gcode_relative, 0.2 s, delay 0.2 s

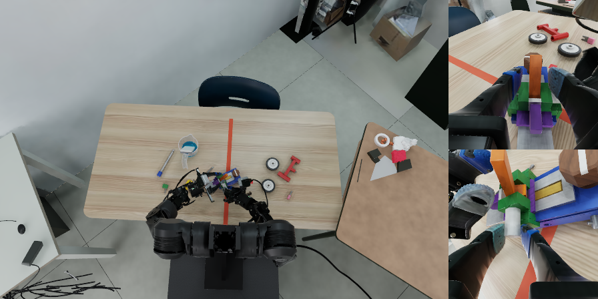R 236 0 60, 54 69 -48, 33 -70 -64, 15. L 278 24 96, 46 -88 -12, -89 -46 -2, 28. Camera -41 -6 1324, 35 1 -94, 2 -100 -1

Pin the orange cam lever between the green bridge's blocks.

T1 G91 G1 X0.0 Y0.0 Z0.0 A0.0 B0.0 C0.0 S0.0
T2 G91 G1 X-5.1 Y6.0 Z-1.1 A-0.1 B0.1 C-0.4 S28.4
